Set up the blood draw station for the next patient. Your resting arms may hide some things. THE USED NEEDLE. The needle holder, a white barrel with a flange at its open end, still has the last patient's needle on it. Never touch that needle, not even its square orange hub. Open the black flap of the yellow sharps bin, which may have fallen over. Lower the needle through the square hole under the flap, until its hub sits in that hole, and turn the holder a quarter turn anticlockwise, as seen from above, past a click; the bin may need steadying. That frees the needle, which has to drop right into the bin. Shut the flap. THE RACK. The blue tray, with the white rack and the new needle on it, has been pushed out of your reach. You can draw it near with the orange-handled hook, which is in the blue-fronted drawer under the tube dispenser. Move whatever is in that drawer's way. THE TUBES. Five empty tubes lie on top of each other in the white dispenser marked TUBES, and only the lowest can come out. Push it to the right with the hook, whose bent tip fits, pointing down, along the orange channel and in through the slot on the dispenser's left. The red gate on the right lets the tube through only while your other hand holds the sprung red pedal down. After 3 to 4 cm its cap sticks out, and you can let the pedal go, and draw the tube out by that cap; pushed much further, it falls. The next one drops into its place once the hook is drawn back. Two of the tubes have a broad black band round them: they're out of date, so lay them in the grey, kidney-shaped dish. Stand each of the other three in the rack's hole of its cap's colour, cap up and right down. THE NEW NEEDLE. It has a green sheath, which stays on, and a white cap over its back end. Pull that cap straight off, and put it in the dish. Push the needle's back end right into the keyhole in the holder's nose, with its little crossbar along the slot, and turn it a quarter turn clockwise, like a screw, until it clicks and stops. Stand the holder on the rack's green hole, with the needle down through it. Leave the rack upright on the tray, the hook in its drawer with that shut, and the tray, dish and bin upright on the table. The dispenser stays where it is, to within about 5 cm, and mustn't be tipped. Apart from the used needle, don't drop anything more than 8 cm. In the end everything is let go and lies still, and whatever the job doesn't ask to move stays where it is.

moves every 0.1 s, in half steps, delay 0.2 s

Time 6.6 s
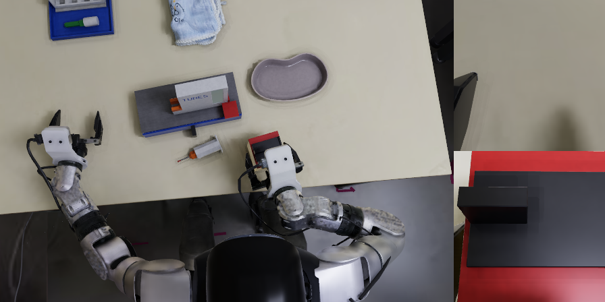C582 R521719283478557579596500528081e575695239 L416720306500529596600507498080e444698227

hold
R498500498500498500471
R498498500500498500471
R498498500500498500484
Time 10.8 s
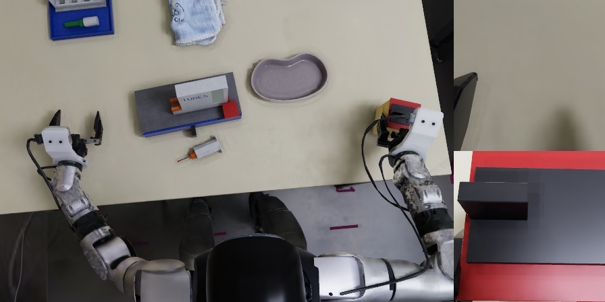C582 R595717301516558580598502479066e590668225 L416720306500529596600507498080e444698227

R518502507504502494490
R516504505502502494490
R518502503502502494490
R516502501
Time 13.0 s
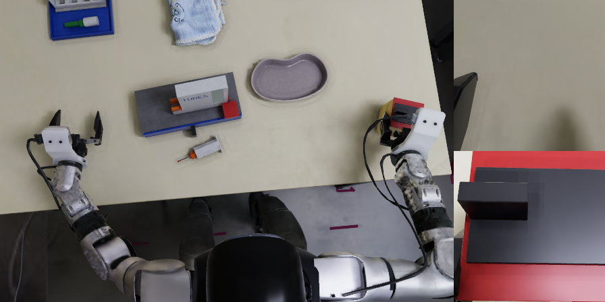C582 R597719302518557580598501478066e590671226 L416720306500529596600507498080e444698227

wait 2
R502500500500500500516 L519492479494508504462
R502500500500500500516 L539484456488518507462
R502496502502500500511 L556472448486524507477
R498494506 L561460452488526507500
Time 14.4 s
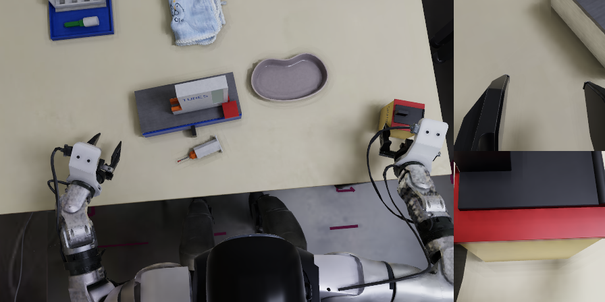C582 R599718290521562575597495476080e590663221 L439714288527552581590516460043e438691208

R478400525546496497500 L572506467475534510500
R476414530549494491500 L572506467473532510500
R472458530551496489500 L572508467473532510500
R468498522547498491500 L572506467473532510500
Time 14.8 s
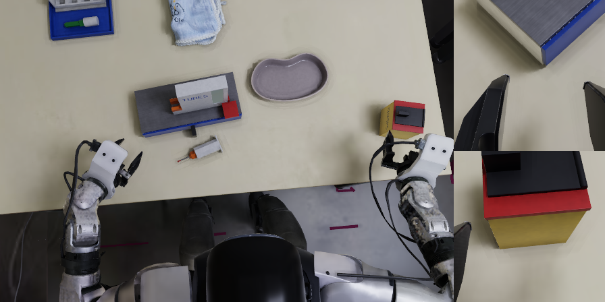C582 R596705290521547586597499476080e590661214 L452714283538565565578515439043e435686210

R477516509528498494500 L570510469473532510500
R490520493508500497500 L568512472473532510500
R494508494 L561520484473530510500
R496498500 L551524491473524510500
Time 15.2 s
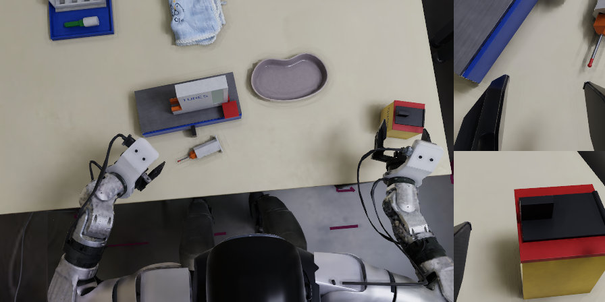C582 R592705293523528593597499477080e590669214 L466713280545576547561512422043e432682217

R496496502 L538528495475518508500
R496494502 L526530496478512507500
R496492502 L520526499482510505500
R496492502 L514520503488508505500
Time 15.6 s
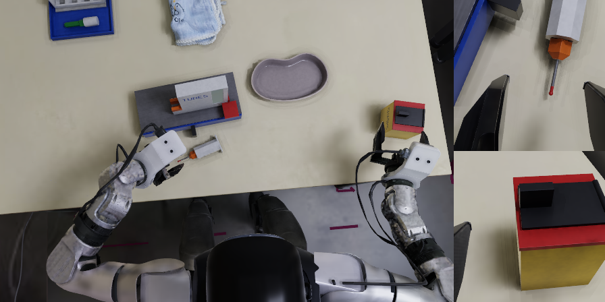C582 R592706293523529593597499476080e590669214 L475716280547583531548505412043e432680228

R496494504 L510516507492506505500
R496492504 L507512509492504505500
R496492504 L507510511494504504500
R496494502 L507510509494504504500
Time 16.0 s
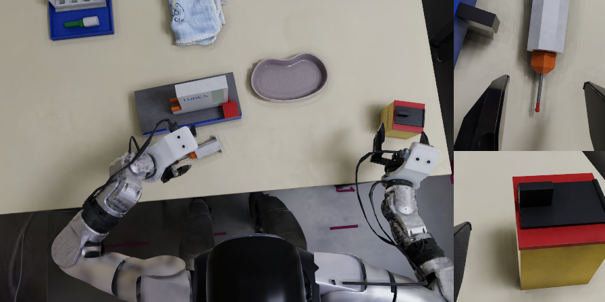C582 R592706293523529593597499476080e590669214 L478718280547585523542501409043e434680234

R496494502 L507508509496502504500
R496494502 L501504508
R496494502 L495502508
R496494502 L495498508
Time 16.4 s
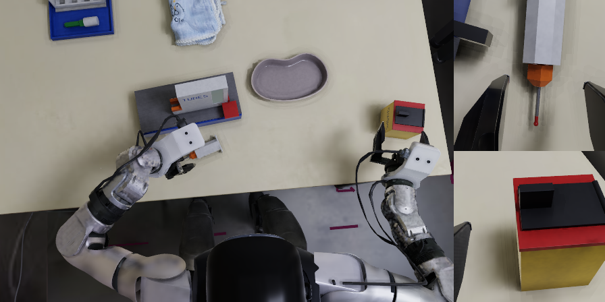C582 R592706293523529593597499476080e590669214 L480719281546587518539499408043e435681237

R496494502 L495498508
R496496502 L497496508
L497496508
L497496508
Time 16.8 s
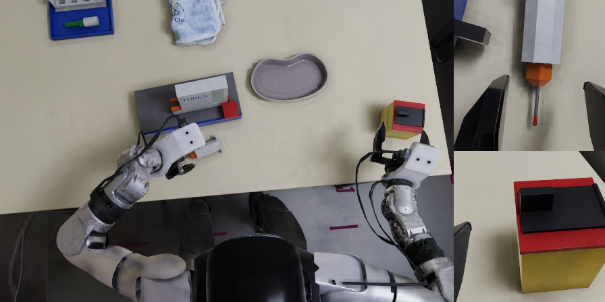C582 R592705293523527593597500476080e590669214 L480720281546587518539498408043e435681238

L497496508
L497496508
L497496508
L497496508
L497496510
L497496508
L497496508
L500496506
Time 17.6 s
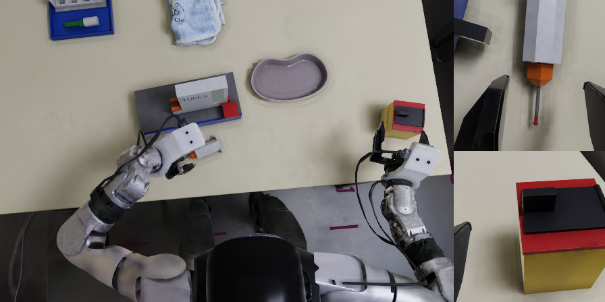C582 R592705293523527593597500476080e590669214 L480720281545587518540498408043e435681238

L500498506
L500498506
L498498504
L500498504
L500496504
L500496504
L498498504
L498498504
L500498504
L498498504
R500500500500500500462 L504504506
R500502500500500500462 L508512507
R503504510500496500477 L513520509
R505506520500494500495 L515526509
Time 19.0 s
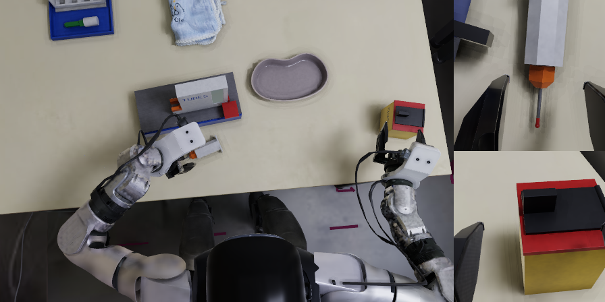C582 R592705293523527594597500477047e590670214 L481720281546587518540499408043e436682238

R510512525498494500500 L515526509
R513518523496494500500 L511522509
R513518519496496500500 L509518509
R511516511 L505510508
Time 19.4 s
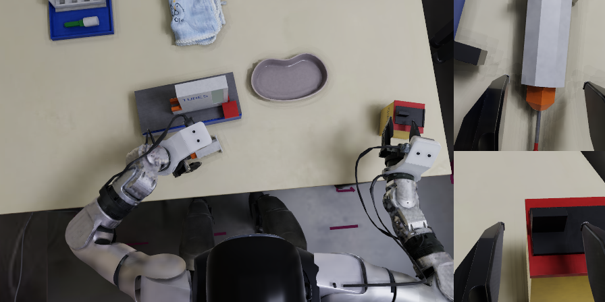C582 R592705298517525595598500482043e590672216 L484725282546587518540498408043e438684240

R509514509496498500500 L504508506
R507510511 L506508506
R507510512496496500500 L508510507
R507510512 L508510507
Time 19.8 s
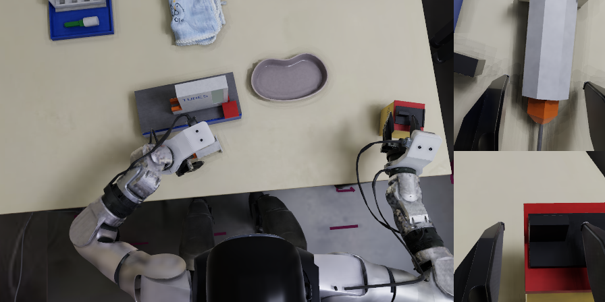C582 R592706300516525596599500484043e589673218 L484727283545587518540498408043e439686240

R509510513498496502500 L508510507
R509508509 L506506504
R508510503 L504502504
R506510498
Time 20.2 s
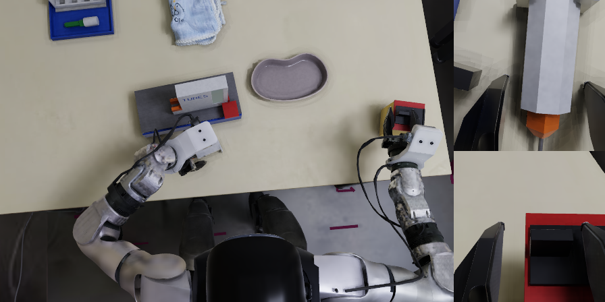C582 R593707303512524596599500488043e589675220 L486729283545587518540498408043e440687241

R506510496
R504510496
R504510496
R504510496494502500500
R504510496
R504510496
R504510496
R504510496
R504508496
R504508496
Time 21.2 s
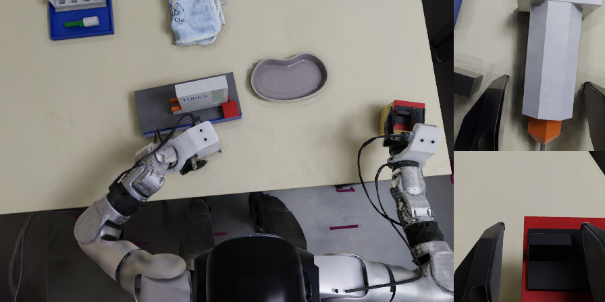C582 R593707304512525596599500488043e589675220 L486729284545587519540499408043e440687241

R504508496
R502508496
R502508496
R502508496
R502508496498502502460
R502508496498502502460
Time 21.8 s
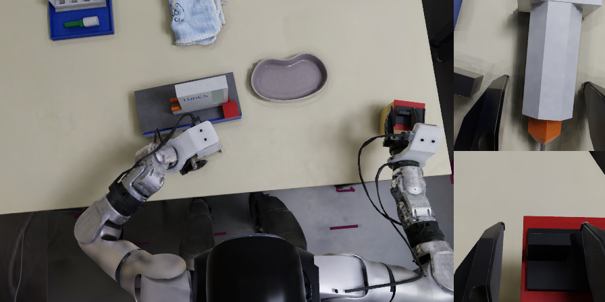C582 R593707304512525596599500488043e589675220 L486729284545587519540499408043e440687241

R498508498498500502473
R498508498498500502479
R498508496498500502479
R498508496498500502479
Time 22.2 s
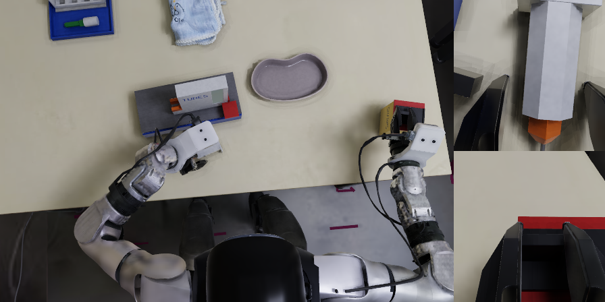C582 R594707304514525596599500486022e589675220 L486729284545587519540499408043e440687241

R498508498
R498508498
R498508496
R498508496
R500500496499498516490
R502494496502498532490
R506490496503498544490
R510488497503500548490
R512488497503500548490
R514488497505502548490
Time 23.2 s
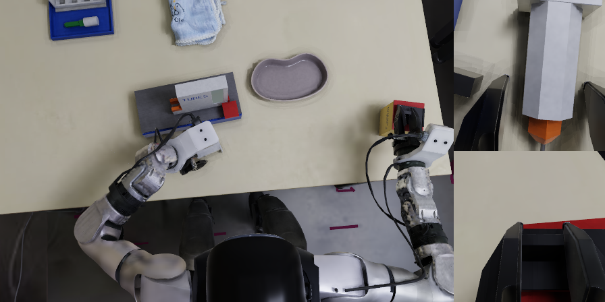C582 R594705303508525597598518488022e589674219 L486729284545587519540499408043e440687241

R514488497505502548490
R516490495505502548490
R518490495503500546490e493528489
R518492495503500546490e491534491
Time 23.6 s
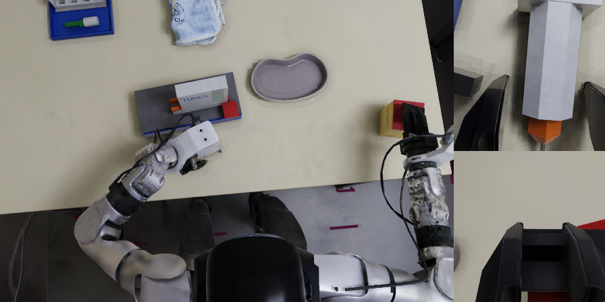C582 R596701303501522598589545489022e589674218 L486729284545587519540499408043e440687241

R520492495503500546490
R522494493503500546490
R522496493503502546490
R524498494503502546490
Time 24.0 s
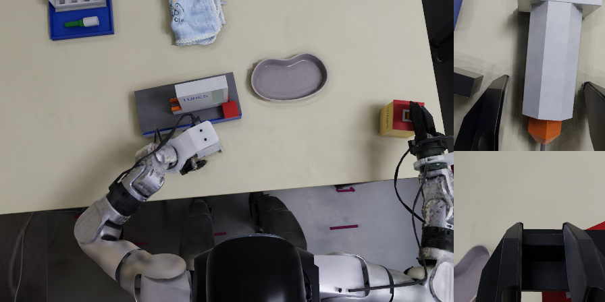C582 R599699303494517598573568493022e588679218 L486729284545587519540499408043e440687241

R525500492503502546490
R527502492503502546490
R527504492501502546490
R525506492501502546490
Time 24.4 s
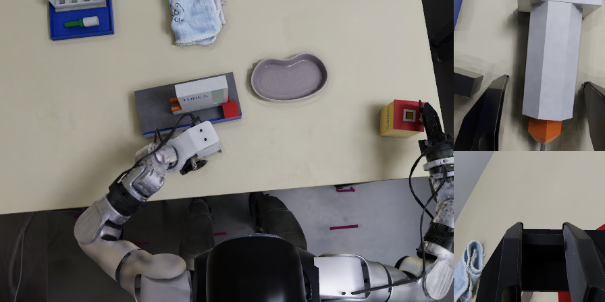C582 R602697303489511599551586496022e587683221 L486729284545587519540499408043e440687241

R525510492503502548490
R525512492503502546490
R525516492501502546490
R525518492499502544490
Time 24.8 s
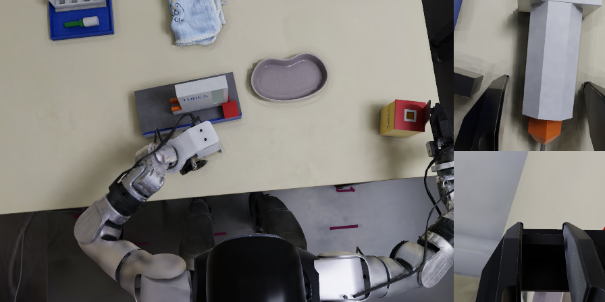C582 R606696302487504599525597500022e586684227 L486729284545587519540499408043e440687241

R521518491497504540490
R515520489494506524490
R507518490493502508490e499488518
R502516496492500497490e499490510
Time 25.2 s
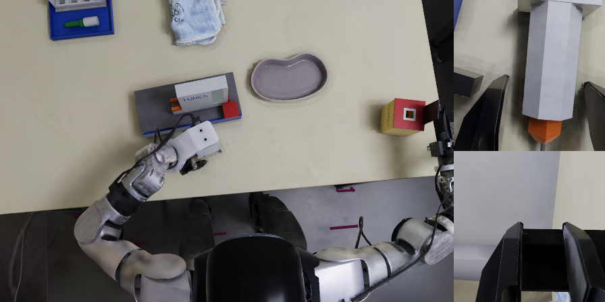C582 R609696302489495599495600504022e586680236 L486729284545587519540499408043e440687241

R504514498492500495490
R504514498492502497490
R504514498494502498490
R504514498494502496490
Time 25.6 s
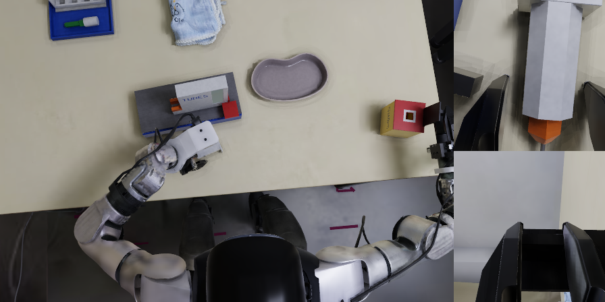C582 R609697301489496599495600504022e586679238 L486729284545587519540499408043e440687241

R502514498494500496490
R502514498494500496490
R502510500494500498490e500500500
R502502500498500500490e500500500
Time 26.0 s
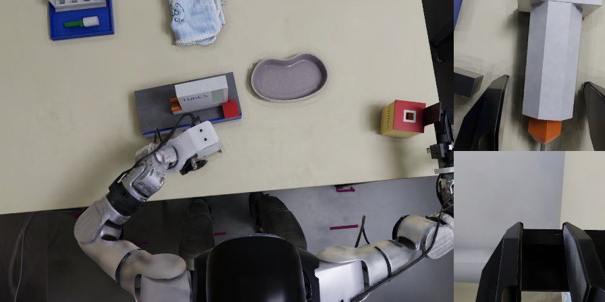C582 R609697301489495599495600504022e586679238 L486729284545587519540499408043e440687241

R500500500500500500490e500502498
Re500502498
hold
hold
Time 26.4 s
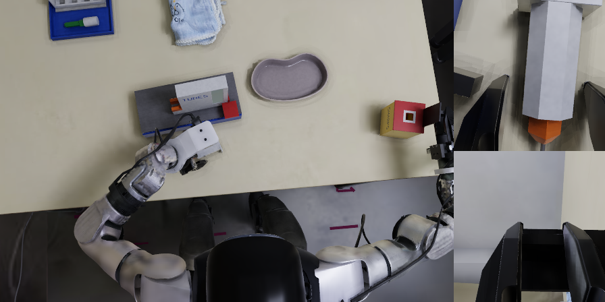C582 R609697301489495599493600504022e586679238 L486729284545587519540499408043e440687241

hold
hold
hold
hold
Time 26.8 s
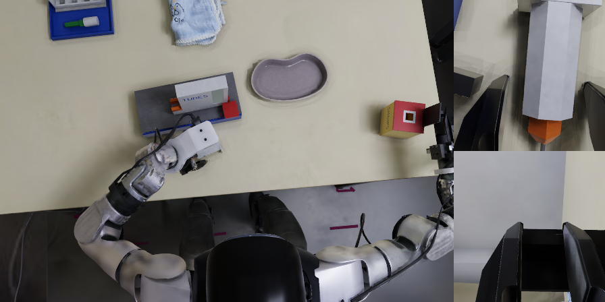C582 R609697301489495599493600504022e586679238 L486729284545587519540499408043e440687241

hold
hold
R502502500498500500521 L500500500500502500460
R502502500498500500521 L500500500500502500460
